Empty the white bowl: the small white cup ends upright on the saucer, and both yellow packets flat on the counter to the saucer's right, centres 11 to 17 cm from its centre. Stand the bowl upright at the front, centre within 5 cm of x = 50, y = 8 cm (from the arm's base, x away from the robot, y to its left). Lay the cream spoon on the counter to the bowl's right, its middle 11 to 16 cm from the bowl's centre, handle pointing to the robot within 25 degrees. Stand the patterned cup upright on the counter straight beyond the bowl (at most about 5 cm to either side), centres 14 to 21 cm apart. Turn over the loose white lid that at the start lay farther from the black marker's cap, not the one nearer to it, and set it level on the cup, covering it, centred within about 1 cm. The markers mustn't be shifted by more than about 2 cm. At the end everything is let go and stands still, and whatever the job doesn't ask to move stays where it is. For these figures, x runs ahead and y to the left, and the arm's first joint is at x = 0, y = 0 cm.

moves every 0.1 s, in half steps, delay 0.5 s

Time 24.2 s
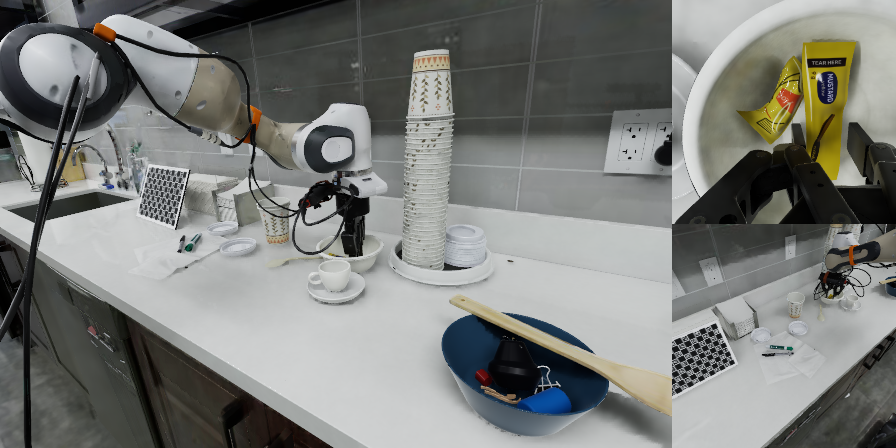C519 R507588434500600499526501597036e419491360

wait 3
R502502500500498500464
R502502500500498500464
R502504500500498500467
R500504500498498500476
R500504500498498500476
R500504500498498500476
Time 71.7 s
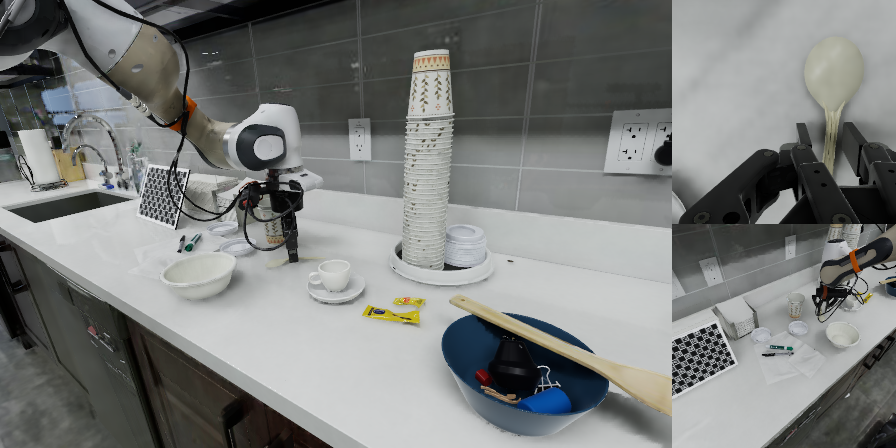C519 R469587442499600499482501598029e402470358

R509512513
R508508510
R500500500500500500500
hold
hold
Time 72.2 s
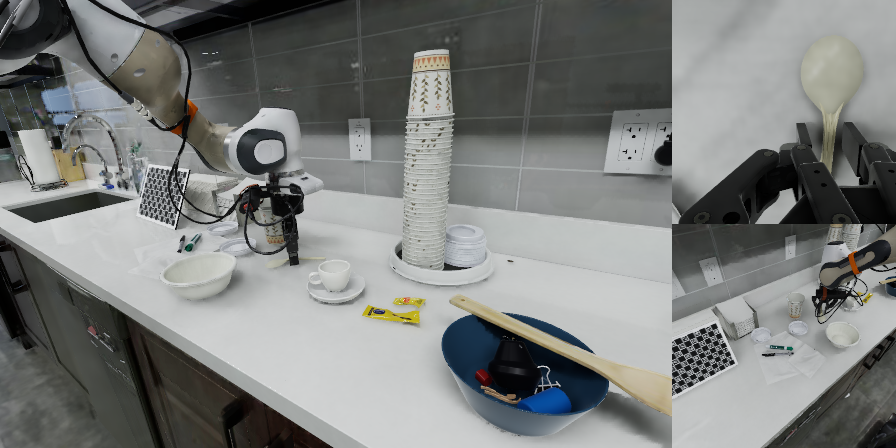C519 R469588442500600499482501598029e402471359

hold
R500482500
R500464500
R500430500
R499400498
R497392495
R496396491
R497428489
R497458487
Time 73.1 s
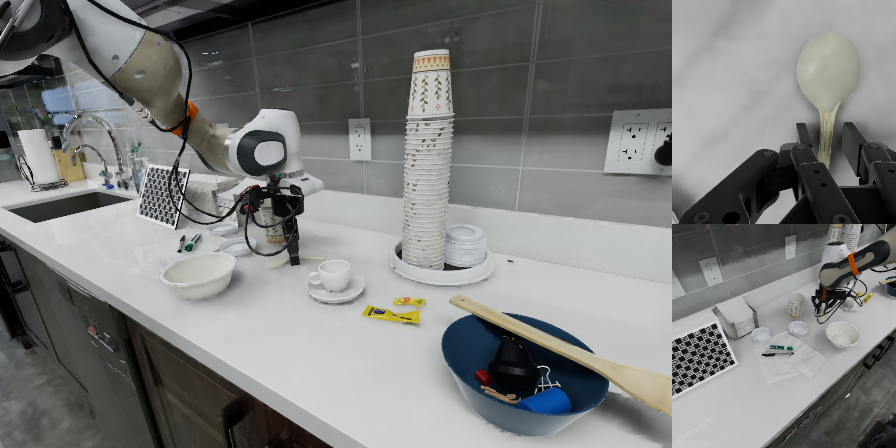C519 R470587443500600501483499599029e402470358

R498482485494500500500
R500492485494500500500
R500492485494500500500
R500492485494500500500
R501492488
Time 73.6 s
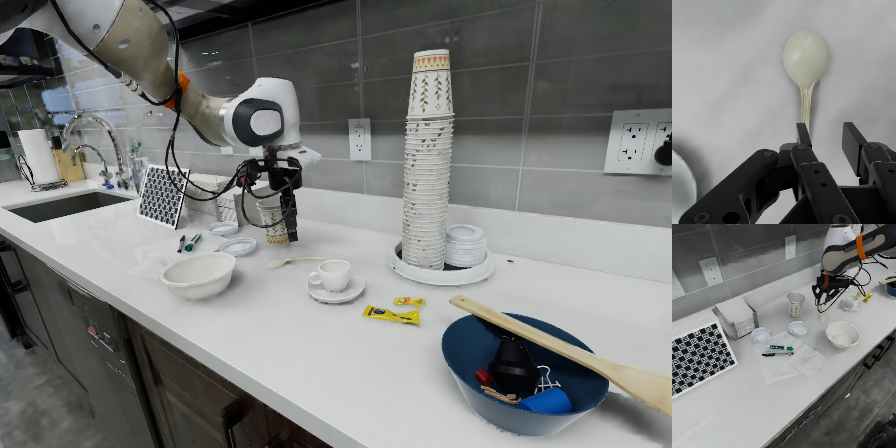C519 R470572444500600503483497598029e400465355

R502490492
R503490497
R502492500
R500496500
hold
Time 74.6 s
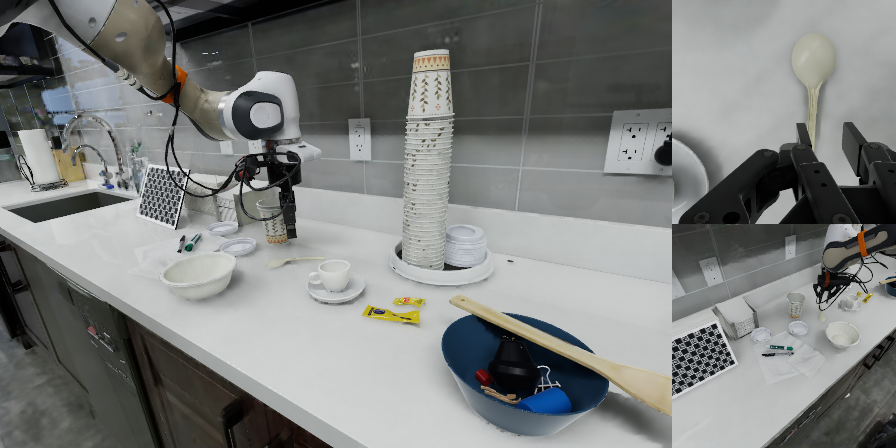C519 R470571442499600500483500598029e400465355

R509566506
R510576509
R511564513
R513556516
R513546516505498497500
R511540515507498498500
R511532515507498498500
R509530515507500498500
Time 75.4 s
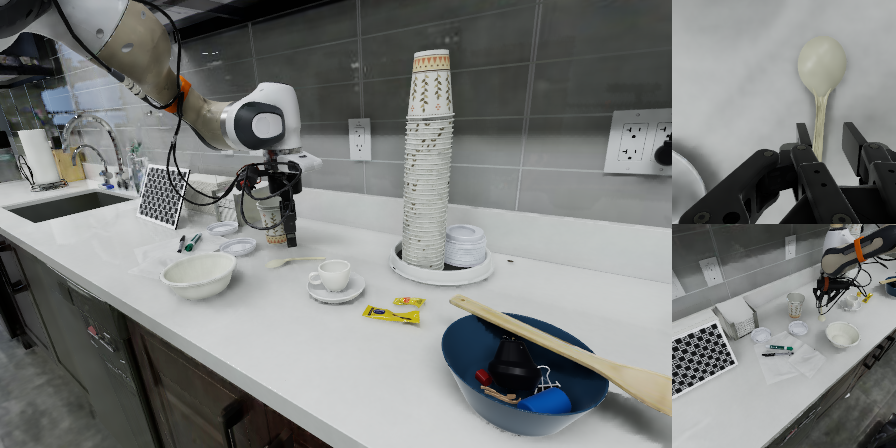C519 R469579441499600498483502598029e400467356

R507530514506500500500
R507532514
R507530514
R507530514506500500500
R507530514506500500500
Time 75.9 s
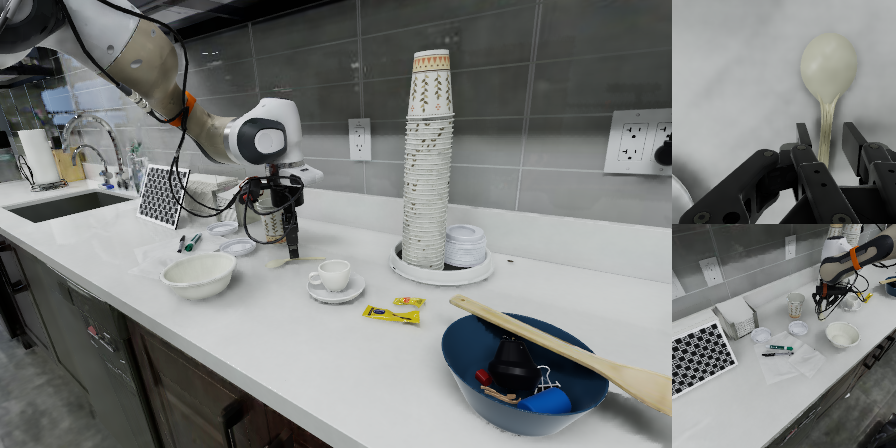C519 R470584442500600498483502598029e401470358

R507524514506500500500
R507520514506500500500
R506516516506500500500
R506512516506500500500
R506512516506500500500
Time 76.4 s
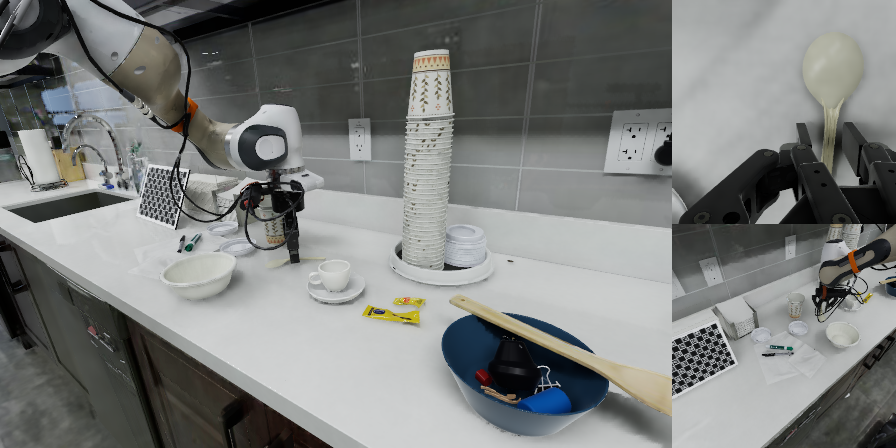C519 R470587441500600497483503598029e402471359

R505512514506500500500
R501510511
R500508508
R499508504
R498508501
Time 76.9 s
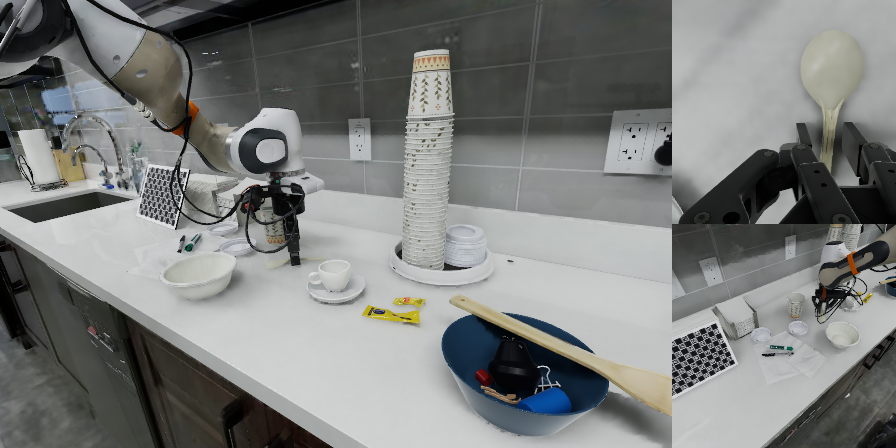C519 R470589442500600498483502598029e402471360

R498508501
R498508501
R498508501
R498508501
R498508500500498502472
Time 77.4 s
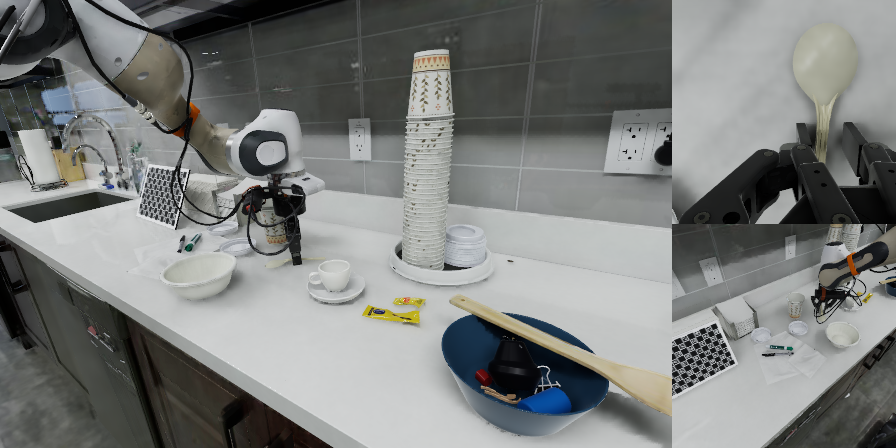C519 R471589443501600500483500599029e402472360

R498508500500498502472
R498508500500498502475
R499502496500498502483
R497502495500496502485
R497502495500496502485
R497502495500498502485
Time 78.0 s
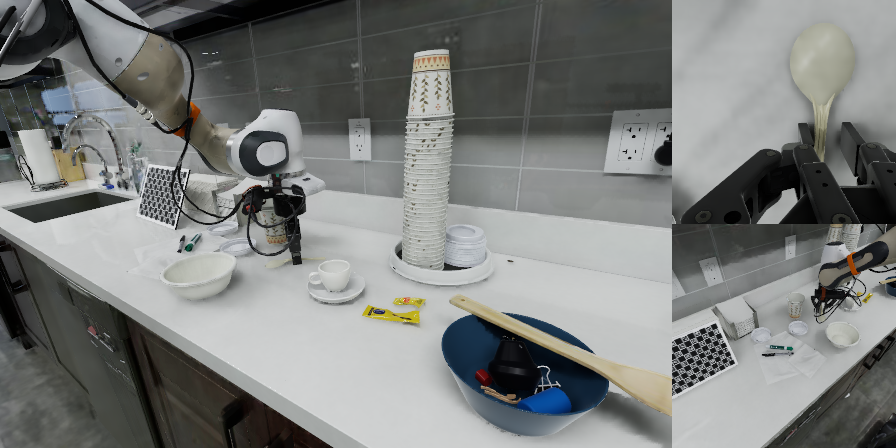C519 R471589444501600500484500599022e403472360

R497502495
R497502495
R497502495
R497502495
R496484493
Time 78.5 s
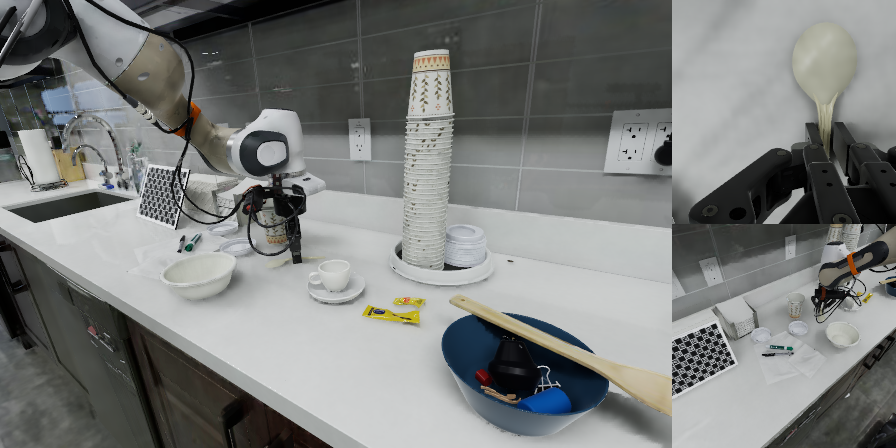C519 R471589444500600501483499599015e403472359

R495464488
R492456482500516502490
R488446472500532502490
R483442461499548504490
R476440448497556503490
R469444436497558503490
R462448430497558505490
R460454430497560505490
R460458432497560505490
R462464432499560504490
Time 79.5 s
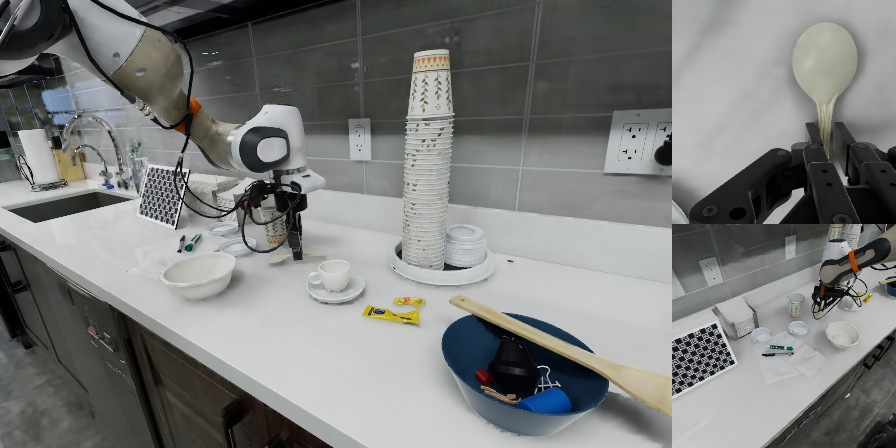C519 R472585443500600503501497600015e402470358

R463468435499560504490
R463470435500560502490
R463472435500560502490
R461474436501560502490
R461474436501562504490
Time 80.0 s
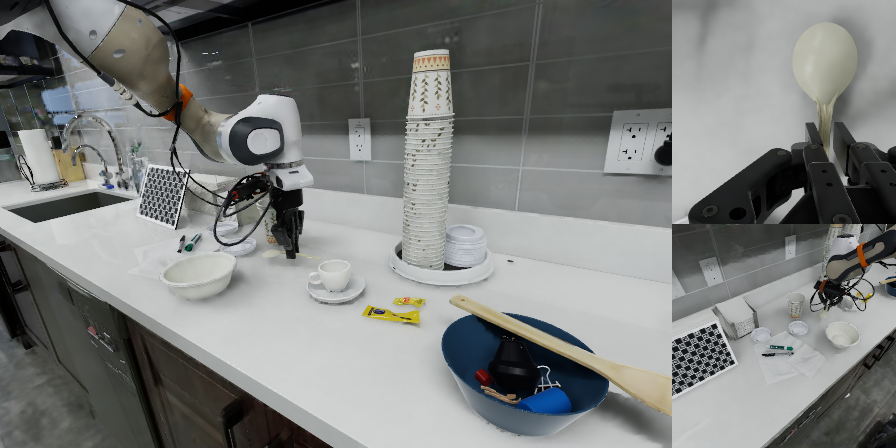C519 R470582436498600502532499595015e399464355

R461474434501562504490
R461474434501562504490
R461474436501560504490
R459476436501560504490
R458476438501560504490
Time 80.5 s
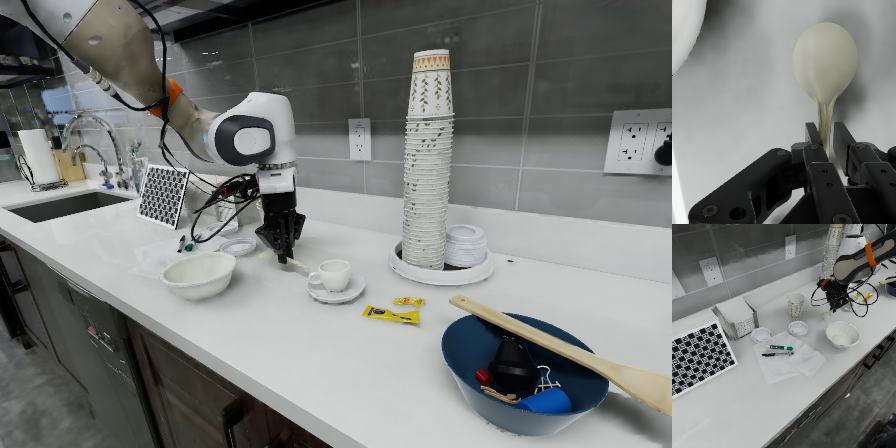C519 R467581428497600502563500578015e395459351

R458476438501560504490
R460476440501560504490
R460478440502560507490
R459480442502562507490
R461482443502562507490
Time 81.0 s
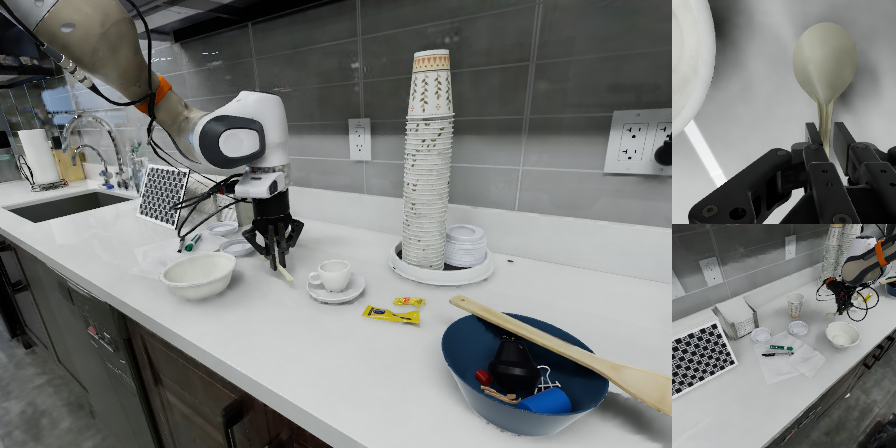C519 R463581418496600503588502548015e392454346

R460484445502560507490
R460486446502560507490
R458490446502560507490
R458494446500560506490
R458498446500560506490
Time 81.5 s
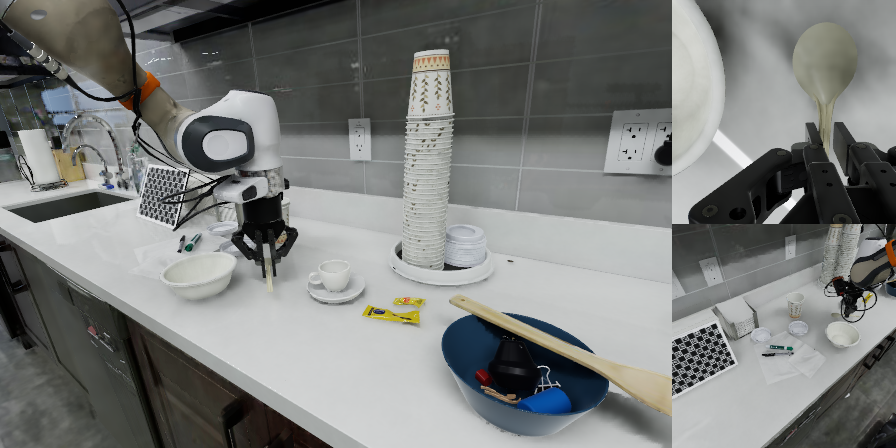C519 R461581411495600503598504517015e390451342

R459502450502560507490
R464496462503544505490
R467498467503540505490
R468498471503536505490
R469498476503534505490
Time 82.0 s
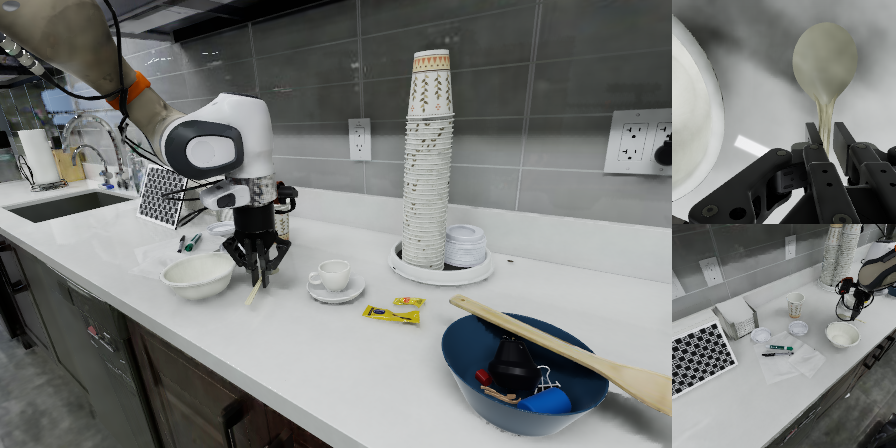C519 R458582403494600504598506482015e388448339

R472500480503524505490
R475500485503516503490
R478502488503510503490
R480502489504508501490
R482506491502506500490
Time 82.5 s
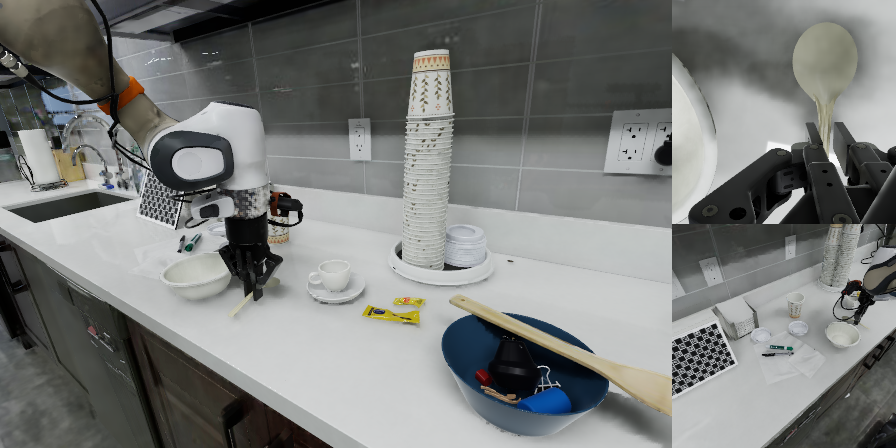C519 R455585398494600505590508457015e387447337

R482502491e486496498
R483500494e486496498
R485498494
R487496495
R490496491
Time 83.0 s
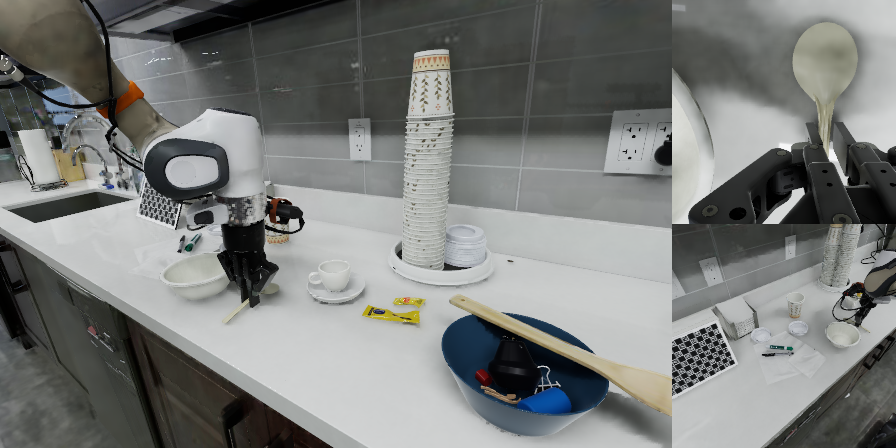C519 R454587396493600506586509450015e387447337

R490494491
R489494493
R489494495
R490492498
R492492498
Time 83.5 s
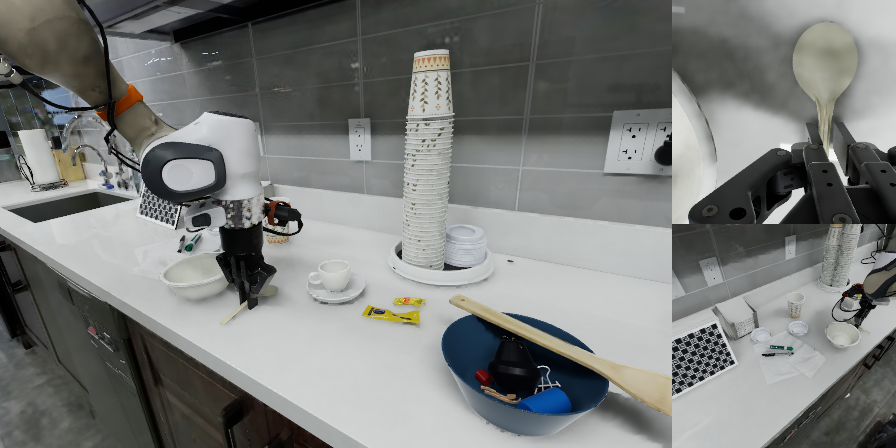C519 R453588396493600506586509449015e386447338

R496492499
R498494500
hold
hold
hold
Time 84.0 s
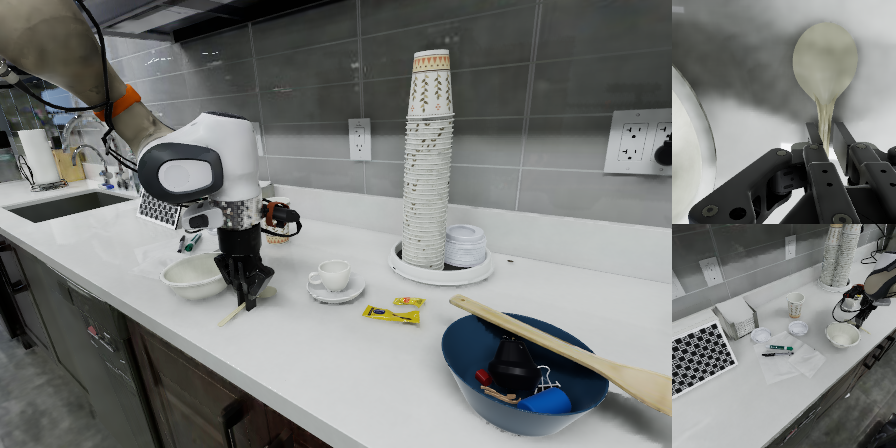C519 R452588395493600506585509449015e385447338

hold
hold
hold
hold
hold
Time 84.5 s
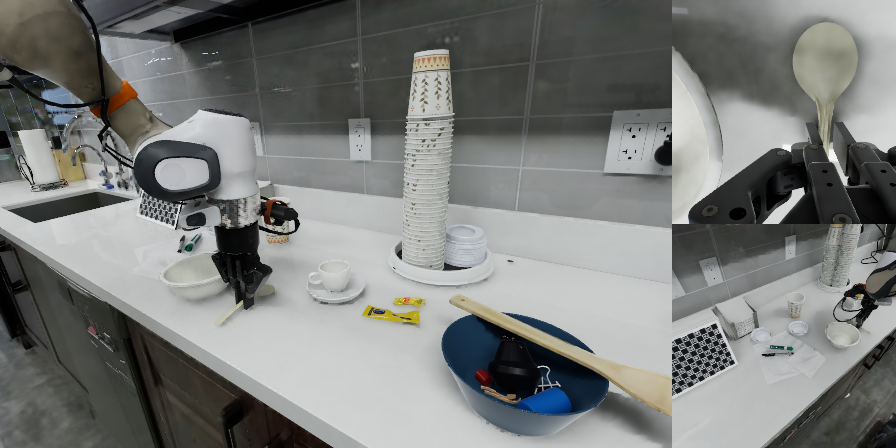C519 R452587395493599507586510449015e385446336

hold
hold
hold
hold
hold
R502502500500500500515
R502502500500500500515
R502502500500500500515
R501502502500500500508
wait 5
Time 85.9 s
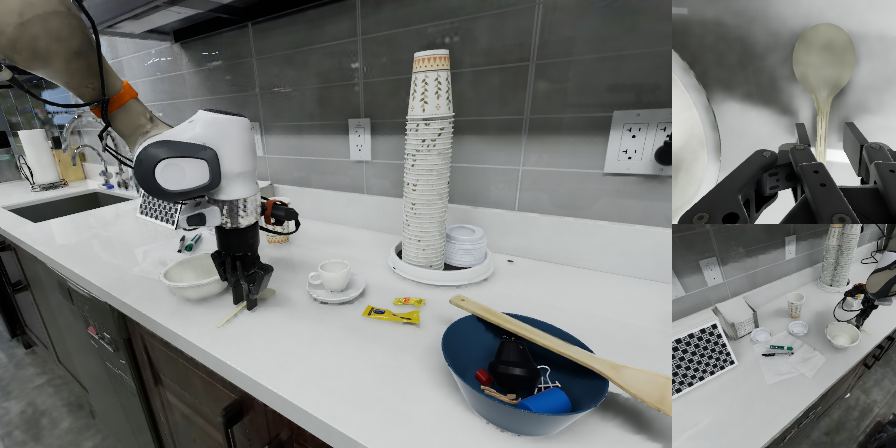C519 R452587395493599507585510449030e385446336

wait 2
R504474501
R506448500
R503428521500486498500
R496416540501472496500
R487416561501462496500
R482424572499458496500
R481444557497464497500
R485452558497458495500
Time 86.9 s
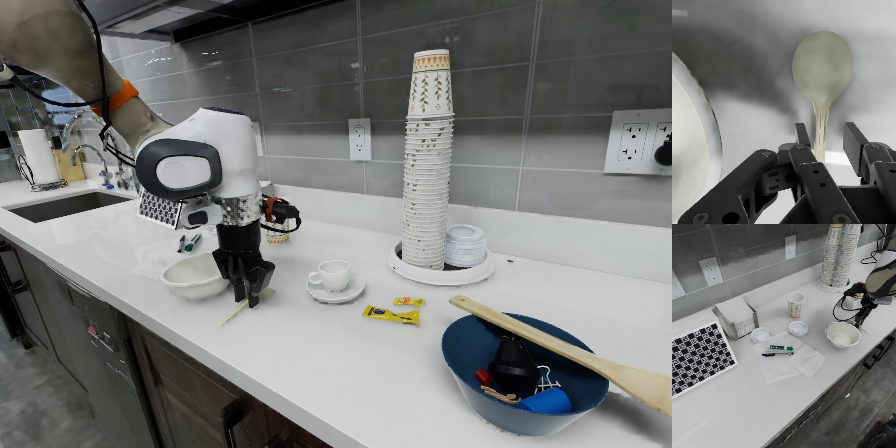C519 R454585396494600508587509451030e385446336

R489456559496452493500
R491456566494448490500
R493456575494446490500
R496470557494460492500
R498472557492460492500
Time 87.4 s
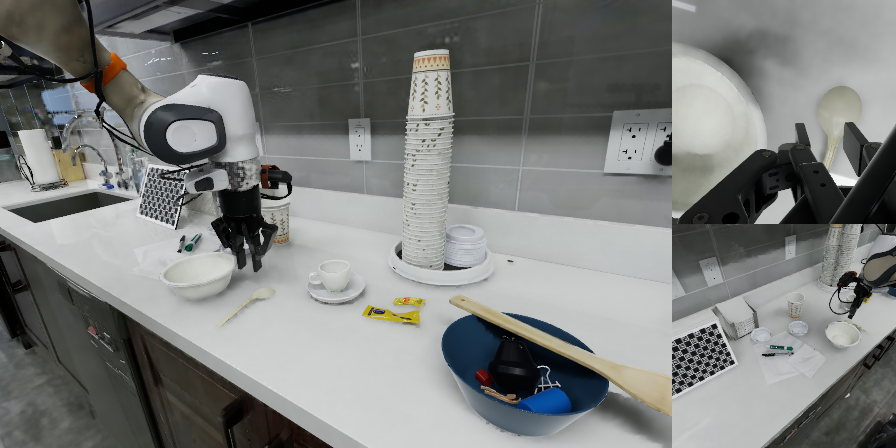C519 R453573409496599510595507469030e383445333

R499470560492458492500
R500474549492464492500
R500468558492460492500
R501466562490458489500
R502472550490464491500
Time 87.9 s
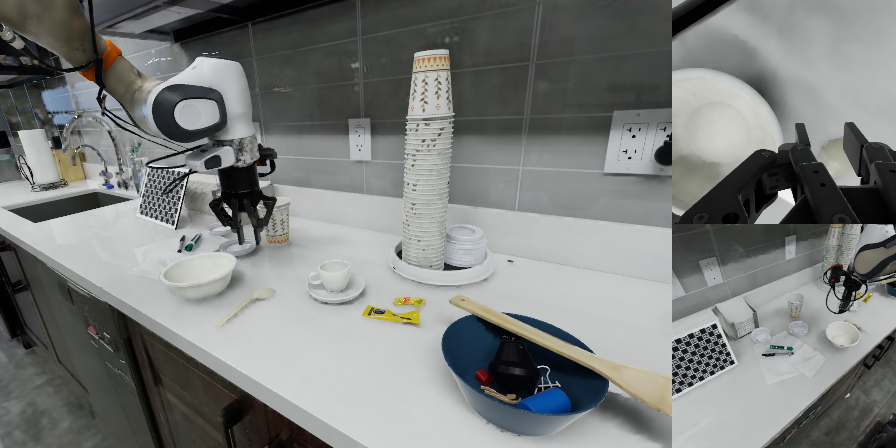C519 R451566423498599512600502498030e382446336

R502468558490462489500
R502468565490458489500
R503472552490464489500
R504468559490460489500
R505466563491456487500
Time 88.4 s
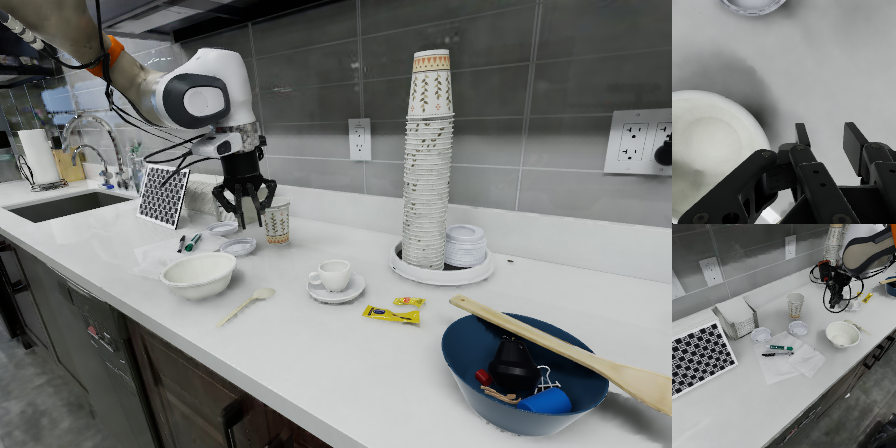C519 R449560436500599512597497525030e382448341

R507472547490466489500
R509470548490468489500
R510472544488470489500
R510470544490470491500
R509474537490474491500
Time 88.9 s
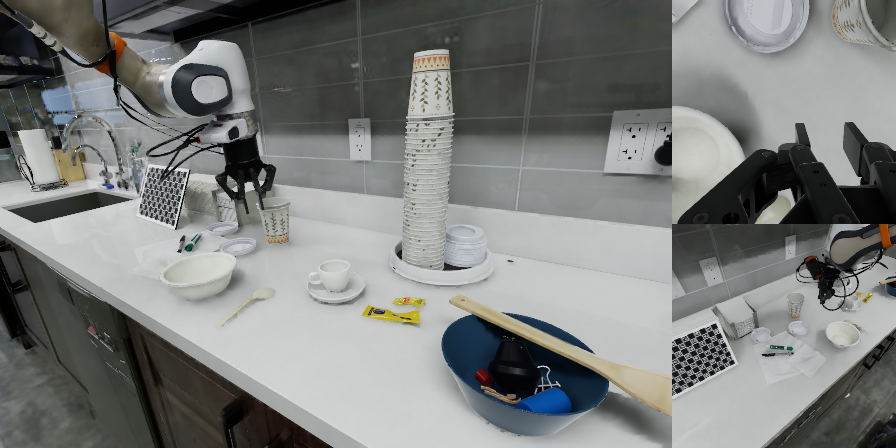C519 R448555448503599513589492545030e382451346

R511478532490478491500
R511480523490482491500
R510482517489484493500
R509484513491488494500
R510484511491488494500
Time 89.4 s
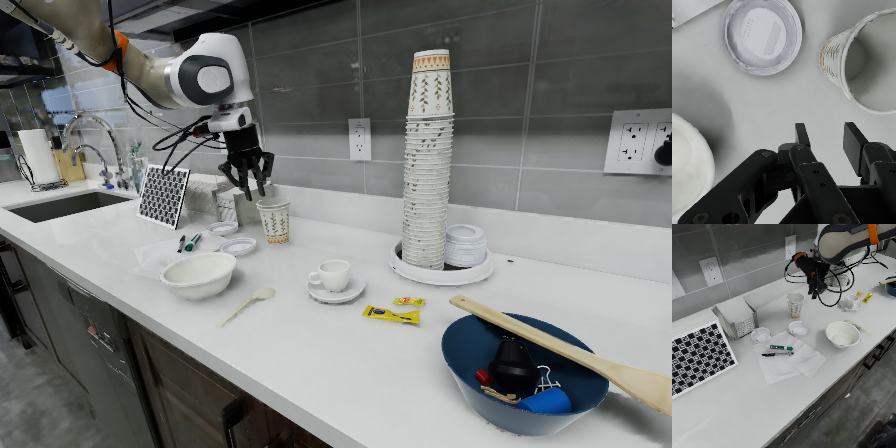C519 R447550458505599513577488563030e383455352

R508484508491490494500
R506484508491490494500
R507486506491492494500
R506488500491494494500
R508490494491496494500
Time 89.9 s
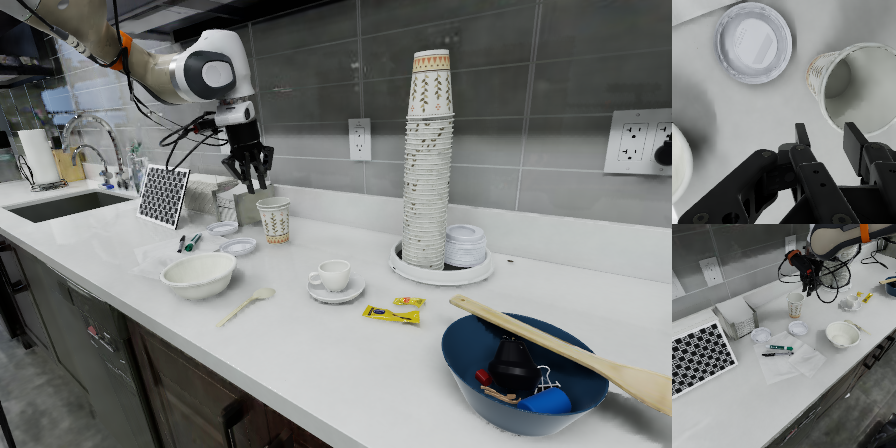C519 R448548465506599513569487571030e384458355

R509492490491498496500
R507492487491500496500
R507492487493500496500
R504492491495500497500
R501496494
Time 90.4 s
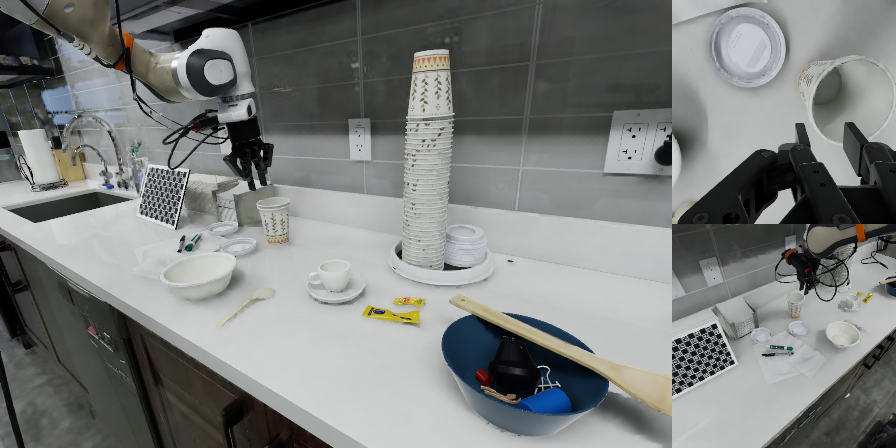C519 R447546467506599513565486574030e384459357

hold
hold
hold
hold
R494520507
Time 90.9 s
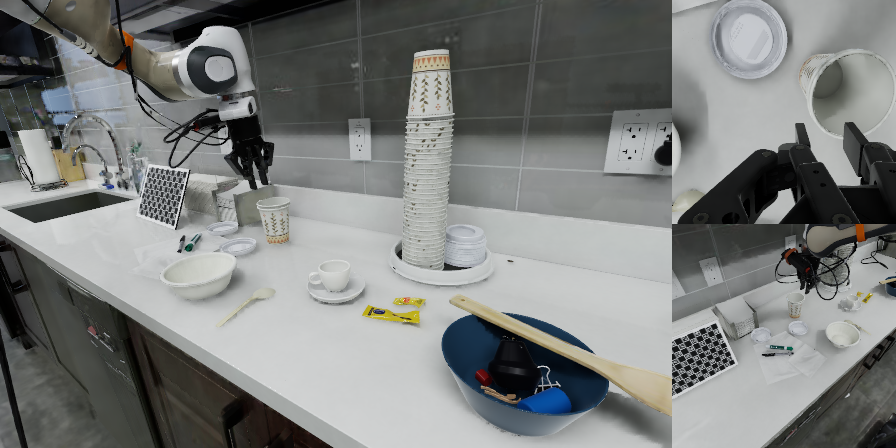C519 R448546466508599510564487576030e384460357

R490542514
R489560518
R493568521
R499554520
R502546517
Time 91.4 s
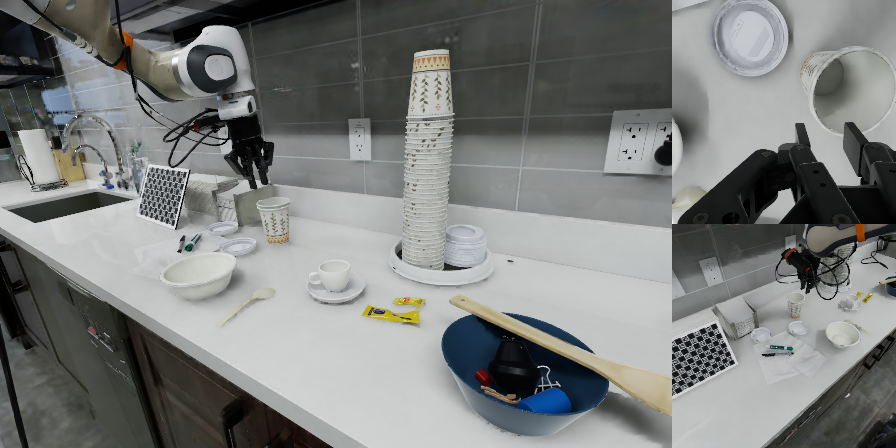C519 R448546466508599509565488575030e384460358

R504536516
R505530514
R503522513
R503520511506502500500
R501518511506502501500
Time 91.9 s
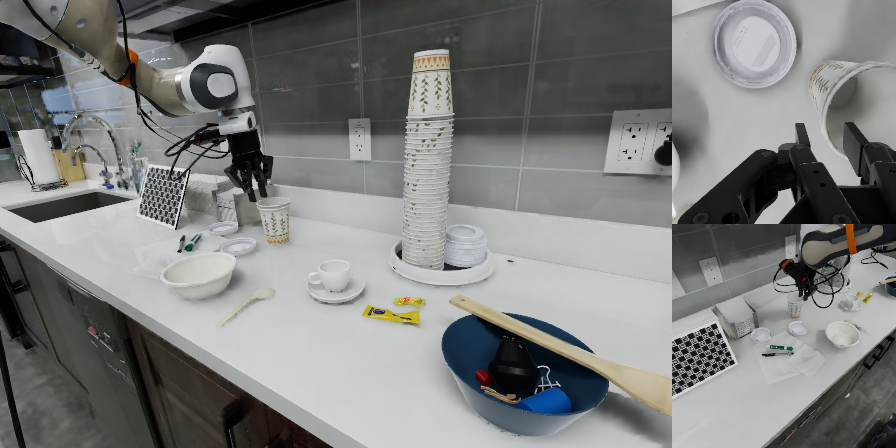C519 R446555467508599507565490576030e384463360

R501520511506500501500
R501518511506500501500
R503520513508500500500
R503520513508500500500
R501516513508500502500
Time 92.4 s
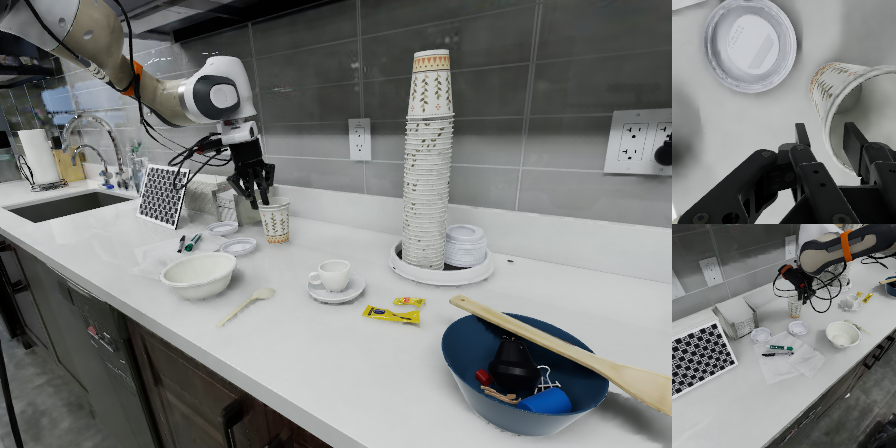C519 R447560468508599506565490576030e385465362

R499510510506500501500
R500506508508500502500
R499502510508500502500
R499502510508500502500
R499502510508500502500
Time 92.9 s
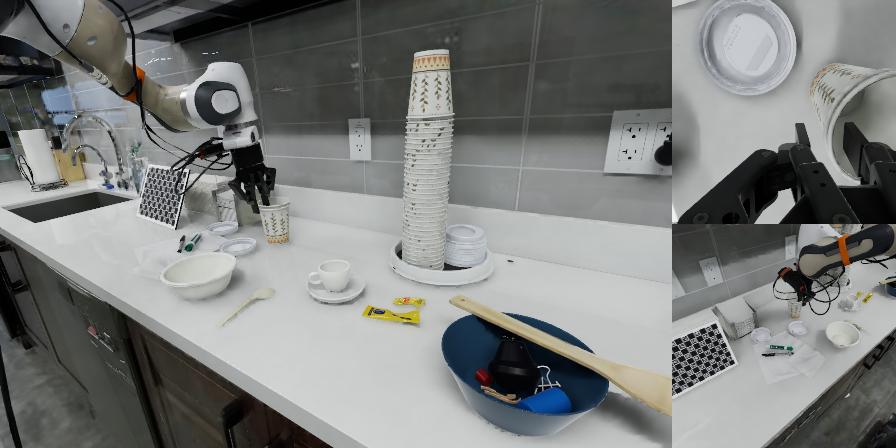C519 R447563468509599506565490576030e385466363

R498502508506500501500
R498504501
R499504498
R497504497
R499500496
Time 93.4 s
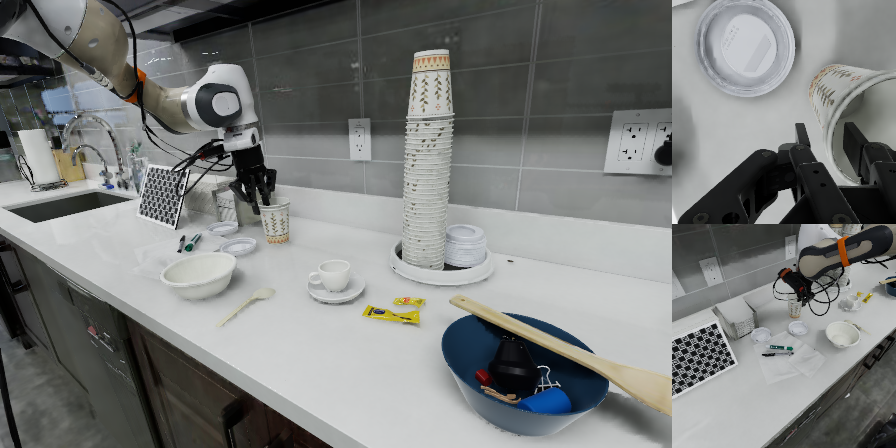C519 R448563469509599507565489575030e385466363

R499498498
R499498498
R499496498
R499496498
R499496498
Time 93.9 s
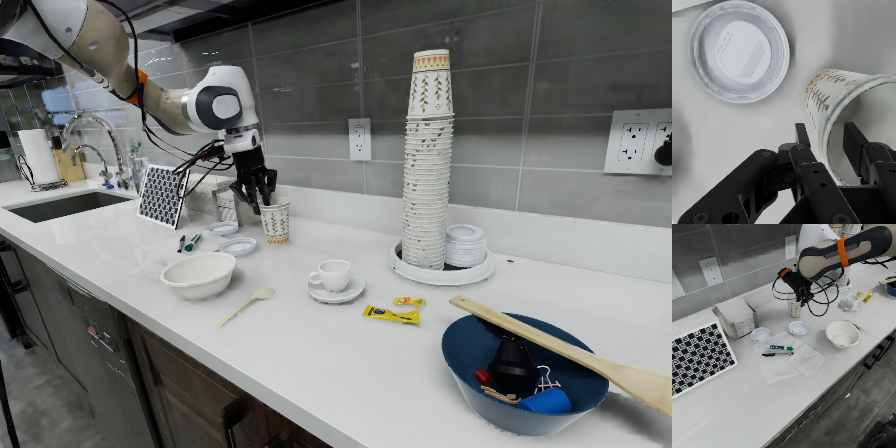C519 R448564470508599509565488575030e385467364

R499496498
R499496498
R499496498
R499498498
hold
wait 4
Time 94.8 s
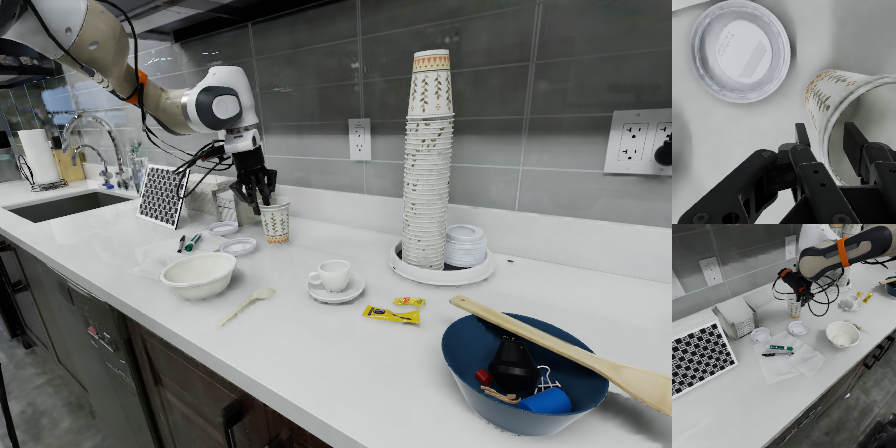C519 R448564470508599509565487575030e385466363

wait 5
R502498499500500500470
R502498499500500500470
R500500500500500500473
R500500500500500500482
R500500500500500500491
R500500500500500500494
R500500500500500500494
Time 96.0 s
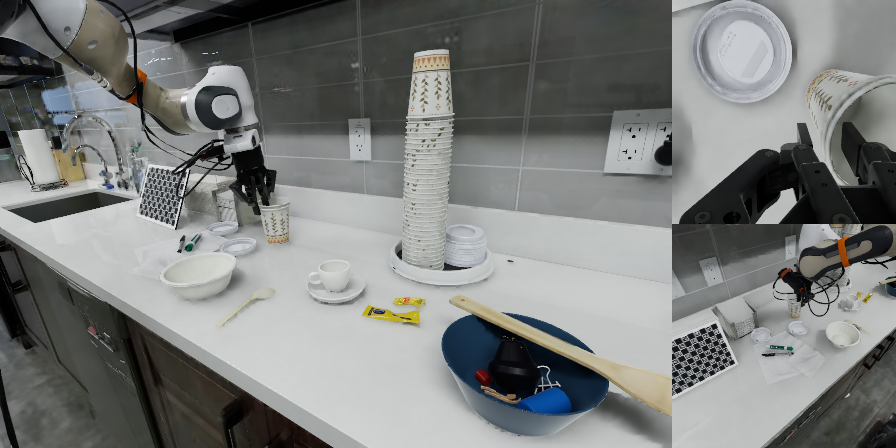C519 R447564470508599509565488575023e385466363

R500500500500500500494
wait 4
R501480496
R500458492500496500494
R503452474498480501494
R502454453498464501494
R504468437495454503494
R506482429495448503494
R504492427497444503494
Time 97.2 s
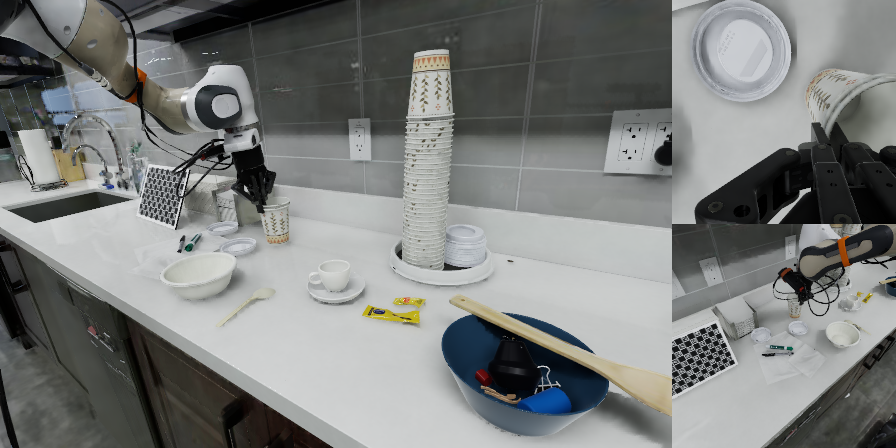C519 R448563470508599510565487575006e385466363

R502498426498442501494
R501498430500442502494
R501496432502442500494
R502500435504442501494
R501502438504444499494
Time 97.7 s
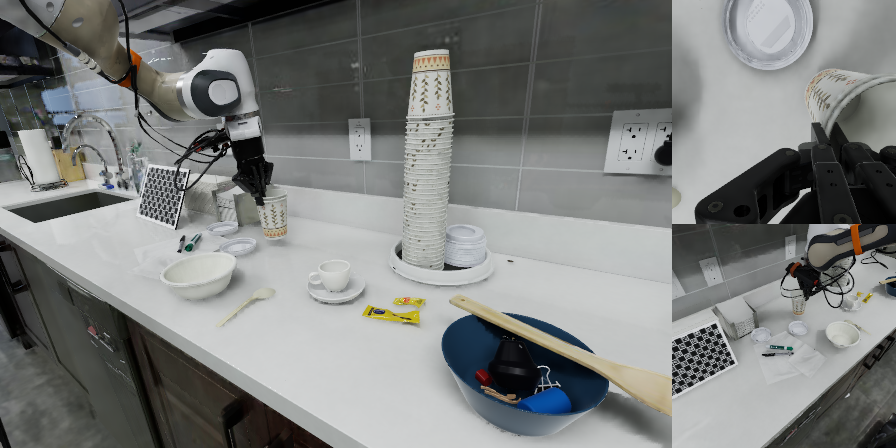C519 R449557461505599510542489590006e385459356

R501502457504460499494
R500508469504466499494
R499512479506470501494
R500516484506472501494
R503514486504476499494
